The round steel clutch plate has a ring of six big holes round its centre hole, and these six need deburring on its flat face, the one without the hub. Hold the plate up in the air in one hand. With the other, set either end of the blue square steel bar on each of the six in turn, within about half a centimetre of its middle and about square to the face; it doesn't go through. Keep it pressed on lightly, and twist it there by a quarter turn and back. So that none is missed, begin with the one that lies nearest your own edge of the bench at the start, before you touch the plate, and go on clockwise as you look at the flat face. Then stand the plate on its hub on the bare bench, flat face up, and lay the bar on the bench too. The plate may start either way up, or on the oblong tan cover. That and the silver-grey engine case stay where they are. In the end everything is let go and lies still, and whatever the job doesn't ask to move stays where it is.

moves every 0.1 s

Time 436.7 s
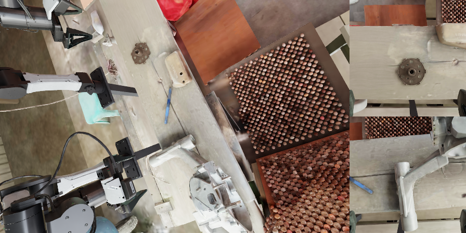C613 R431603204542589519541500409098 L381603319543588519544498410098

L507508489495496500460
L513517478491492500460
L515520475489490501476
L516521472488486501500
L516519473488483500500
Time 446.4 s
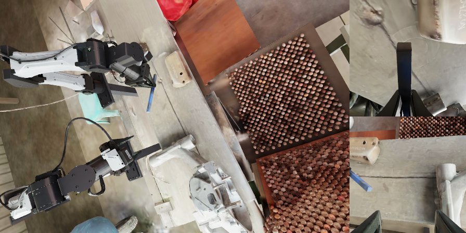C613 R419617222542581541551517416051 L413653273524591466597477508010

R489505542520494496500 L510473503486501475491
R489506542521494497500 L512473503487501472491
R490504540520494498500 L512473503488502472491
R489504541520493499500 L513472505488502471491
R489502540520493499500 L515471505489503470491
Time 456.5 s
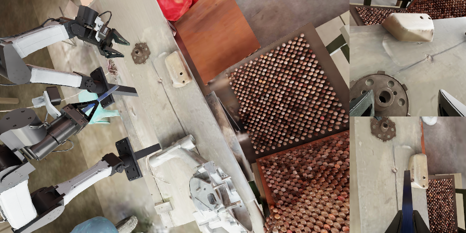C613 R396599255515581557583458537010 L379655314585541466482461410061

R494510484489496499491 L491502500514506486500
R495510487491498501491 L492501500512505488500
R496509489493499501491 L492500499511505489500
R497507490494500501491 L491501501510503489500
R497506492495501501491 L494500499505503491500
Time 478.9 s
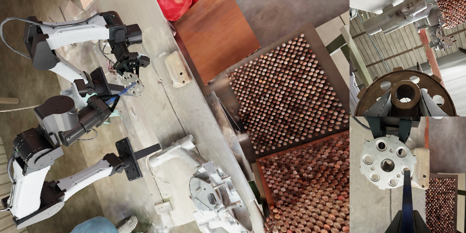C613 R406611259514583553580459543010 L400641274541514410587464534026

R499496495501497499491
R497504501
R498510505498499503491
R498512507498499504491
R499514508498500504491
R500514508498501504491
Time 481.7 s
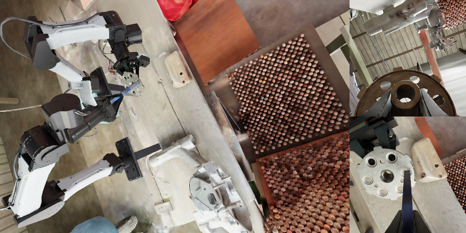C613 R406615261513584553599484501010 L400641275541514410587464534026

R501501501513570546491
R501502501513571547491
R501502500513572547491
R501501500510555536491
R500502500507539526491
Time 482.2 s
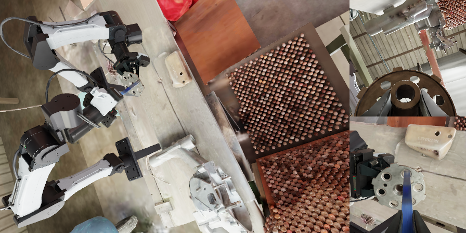C613 R405615261514583554558538428010 L400641275541514410587464533026

R500502500500503502491
R500502500494473482491
R500502500490450467491
R500502500488438459491
R501502500487432455491
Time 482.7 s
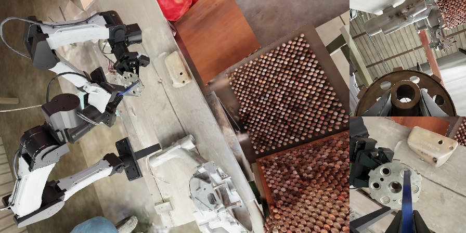C613 R405615261513583554585518451010 L400641275541514410587464534026

R501502500486429453491
R500501500486427452491
R500501500486426451491
R500501500488439460491
R501501500491452468491
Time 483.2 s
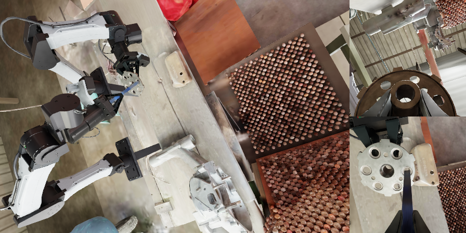C613 R406615261513584553591468528010 L400641275542514410587464535026

R499494496494470480491
R498486491496482488491
R496486486498493495491
R495485483500499499491
R493493477501500500491
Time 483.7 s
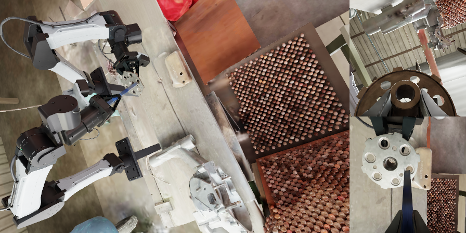C613 R405613259513584552580460544010 L400641275542513410587464535026

R492497473502499499491
R491500477501497499491
R491502482501496499491
R492503486501495499491
R494503488501496500491
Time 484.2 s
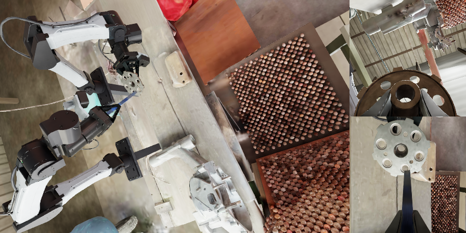C613 R404614252514584553580459544010 L400641275542513410587464535026

R496501495501497500491
R498501502501499500491
R498502503
R499503504
R500504505501501501491
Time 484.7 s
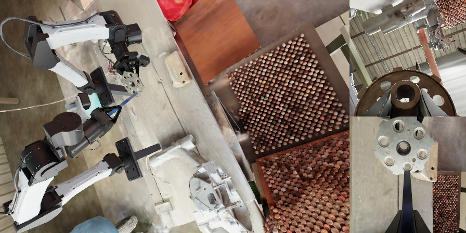C613 R403616252514584553580459544010 L400641275542513410587464535026

R501504506
R501505505
R501505505500502501491
R501503504
R501501502
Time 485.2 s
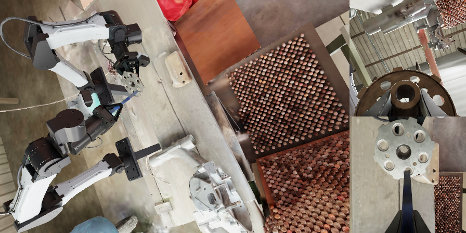C613 R403618253513584553581460543010 L400641275542513410587464535026

R502500501
hold
hold
R502502502
R503504504
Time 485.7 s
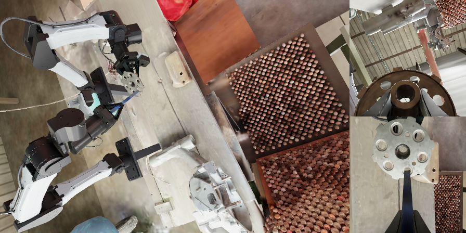C613 R404618254513584553582460542010 L400641275542513410587464535026

R503505505
R502506504
R501505502503519513491
R501503501507539526491
R500502501510555537491
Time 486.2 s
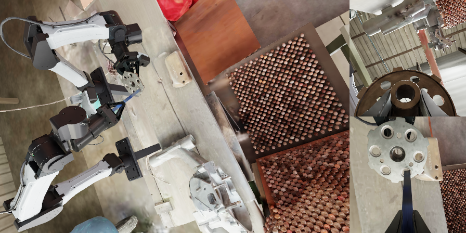C613 R404619255513584553593470523010 L400641275542514410586463534026

R500502500511564542491
R500502500512568545491
R500502500512570546491
R500502500513571547491
R500502500513571547491
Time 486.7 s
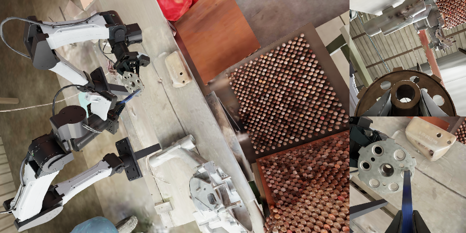C613 R403620255514583554581522446010 L400641275541514410587463534026

R501502499510555537491
R501501500507539526491
R501501500500502502491
R500501500494472482491
R501501500490450467491
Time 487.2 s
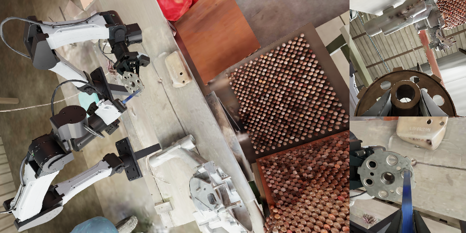C613 R403620255514583554563535431010 L400641275541514410587464534026

R501501500488438459491
R501501500487432455491
R501501500487429453491
R501501500486427452491
R501501500486426452491
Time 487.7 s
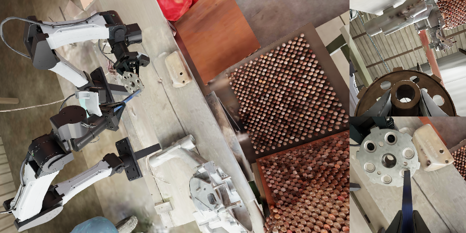C613 R404620254514584553599485498010 L400641275541514410587464534026

R500501500489439460491
R500501500491452469491
R499494496494469480491
R497486491497481488491
R493485488499492496491
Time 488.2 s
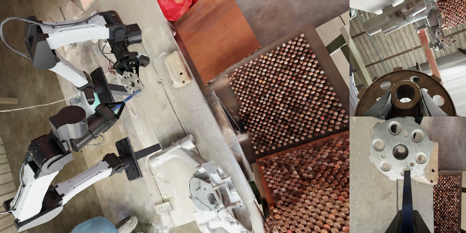C613 R404619254514584552580459544010 L400640275541513410587465535026

R488484487501499501491
R481488486502500501491 L500502501
R475491486502499500491 L500502501
R479495489 L500503501
R480502489500498501491 L500502501
